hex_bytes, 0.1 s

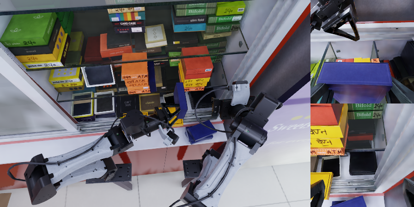R 267 582 354, -6 53 85, 100 -2 9, 98. L 84 595 307, 90 2 43, -2 100 0, 68. Camera 896, -1 87 50, 100 1 0

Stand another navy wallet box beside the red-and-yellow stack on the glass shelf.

8008008008008008000007B17E482582382680D691
